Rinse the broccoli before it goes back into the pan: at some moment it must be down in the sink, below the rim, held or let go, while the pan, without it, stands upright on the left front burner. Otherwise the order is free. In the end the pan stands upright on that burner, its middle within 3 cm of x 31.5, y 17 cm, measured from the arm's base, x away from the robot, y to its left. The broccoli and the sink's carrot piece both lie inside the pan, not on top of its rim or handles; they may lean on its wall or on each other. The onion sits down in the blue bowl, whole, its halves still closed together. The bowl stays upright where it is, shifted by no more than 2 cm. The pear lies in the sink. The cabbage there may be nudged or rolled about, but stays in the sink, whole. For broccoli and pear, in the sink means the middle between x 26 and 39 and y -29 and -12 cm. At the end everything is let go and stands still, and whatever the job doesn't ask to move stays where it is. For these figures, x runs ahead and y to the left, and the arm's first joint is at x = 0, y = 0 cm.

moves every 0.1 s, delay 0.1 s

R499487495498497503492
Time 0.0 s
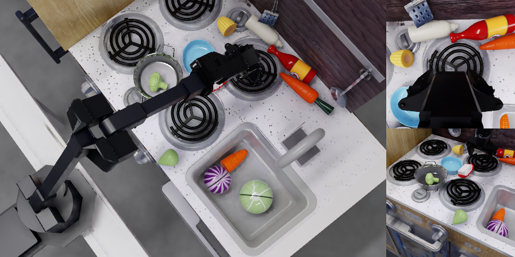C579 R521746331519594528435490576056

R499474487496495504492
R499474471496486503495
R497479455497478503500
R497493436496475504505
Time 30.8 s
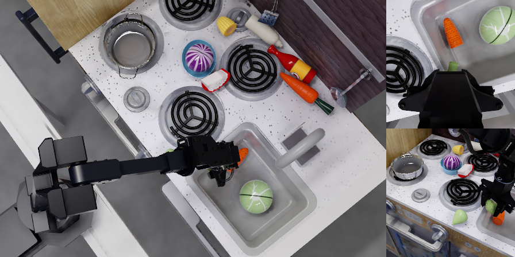C579 R506753278493599508470491595036

R510532481506503499490
R503525493506501499490
R500519498505501499490
R499511499
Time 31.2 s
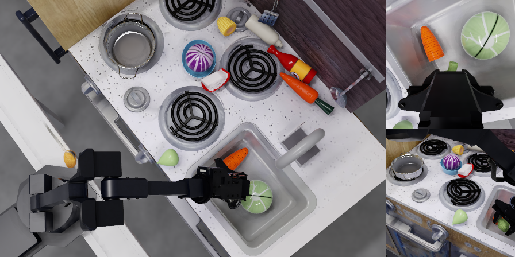C579 R510763274496599516472483594036

R499505499
R498501500
hold
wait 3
R498487501499500502490
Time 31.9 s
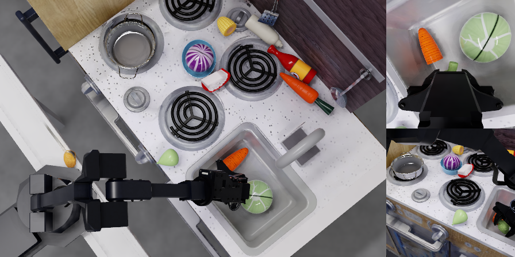C579 R509764274496598517472483594036

R498472502499501503490
R492460515499508502490
R487453529498513499490
R477458543498515499490
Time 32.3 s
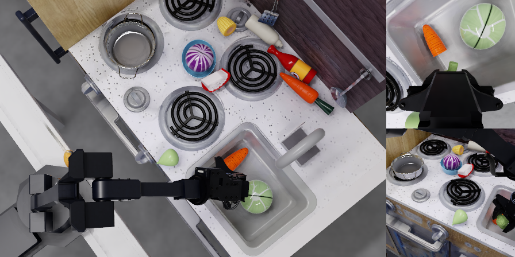C579 R506752277494598517489482598036

R468465553498516500490
R462472557498515500490
R461476558497514499490
R459481559497514500490
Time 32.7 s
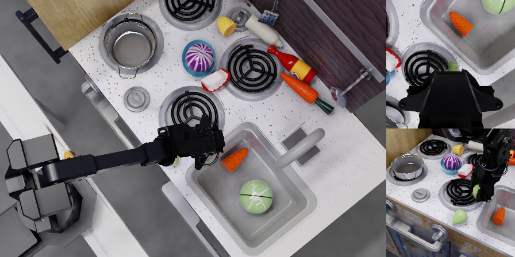C579 R494741298497599516522485596036

R458483560498514500490
R457487560498514500490
R457489560498514500490
R457492560498514500490
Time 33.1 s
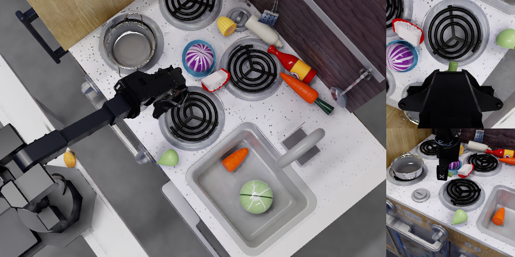C579 R478737320499599513551489585036

R457495561498515500490
R458506556498513502490
R461515551498511503490
R473522533497507503490
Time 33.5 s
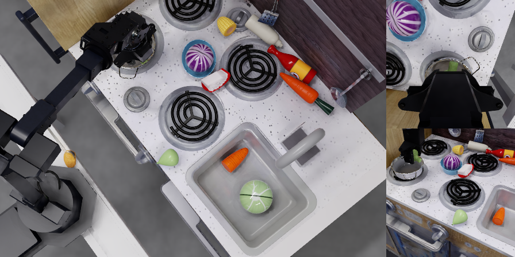C579 R464737341499599512573492568036

R483527519497502502490
R491524508498501502490
R496519505499499502490
R497509504
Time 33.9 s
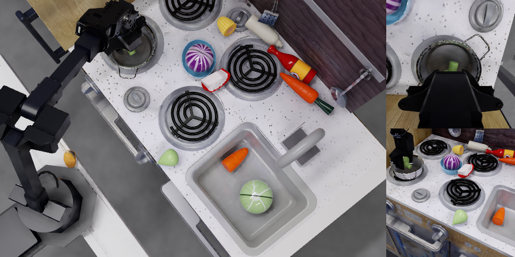C579 R461746345497600508576497565036

R498503502
R498500502
R498500502
R498499502
R498499503
R498500503
R498500502
R498499502
R498499502
R498500503
R498500503
R498499502
R498499502
R498500502
R498500503
R499499503
R498499502
R498500502
R498500502
R498499503
R498499502
R498500502
R498500502
R498499502
R498499502500499499514
R498500503500499499511
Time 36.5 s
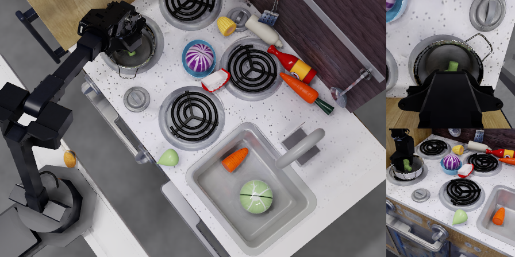C579 R461747345496600507575498566037

R498500503500499500509
R498500502
R498499502
R498499502
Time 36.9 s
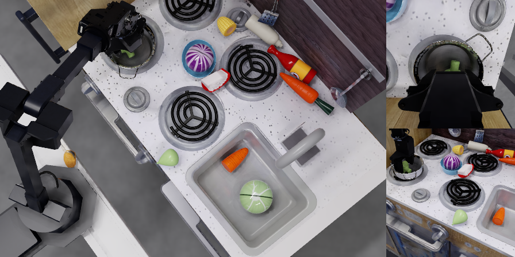C579 R461747345496600508575498566046

R498500502
R498500502
R498500502
R498500502
R498500502
R498499502
R499499502
hold
R499499502
R499499502
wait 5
